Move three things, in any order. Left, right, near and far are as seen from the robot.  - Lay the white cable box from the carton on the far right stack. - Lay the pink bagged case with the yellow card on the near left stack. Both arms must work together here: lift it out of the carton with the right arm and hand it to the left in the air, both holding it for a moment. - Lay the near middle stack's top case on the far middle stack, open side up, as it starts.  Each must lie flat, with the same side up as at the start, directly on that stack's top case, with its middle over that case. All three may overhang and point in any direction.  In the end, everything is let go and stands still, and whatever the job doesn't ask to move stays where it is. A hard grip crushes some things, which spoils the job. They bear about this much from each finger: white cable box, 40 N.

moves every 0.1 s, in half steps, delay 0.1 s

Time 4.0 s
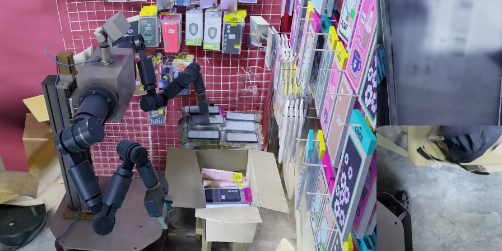C534 R479792520529596496486501401092e423771496 L527798700525597500500500400076e462772708

L500500500500500500483
L510472499
L520442498
L524432496
L524432496
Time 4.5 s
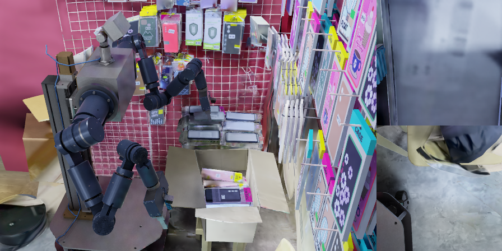C534 R479792520529596496486501401092e423771496 L529790699525597500500500400076e467769707

L514460499e533476505
L504490500e511496511
hold
hold
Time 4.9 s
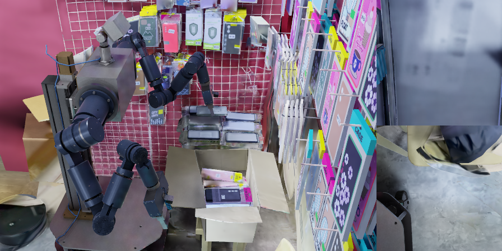C534 R479792520529596496486501401092e423771496 L532783699525597500500500400076e474764707

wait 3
L508500499e502500502
L526502495502504498490e511494507
L549504489504506496490e519488512
L567506485506506497490e530478515
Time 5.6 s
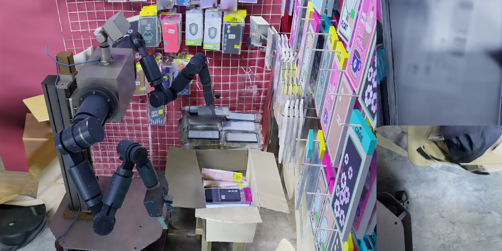C534 R479792520529596496486501401092e423771496 L536784698526597501498501400076e475763708

L579510486506508497490e536472517
L587514487504508498490e538468520
L585518489e540464522
L580522494498502500490e539462524
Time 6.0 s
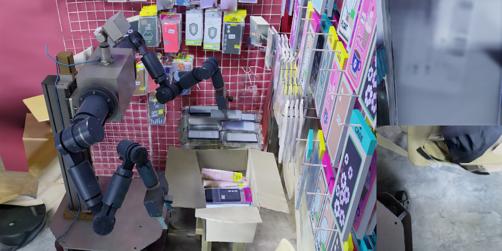C534 R479792520529596496486501401092e423771496 L553787695527596503492505400076e483757712

L572524497e536462522
L562520502496500502490e532462519
L551516503494498503490e528466517
L537510504494498501490e519476514
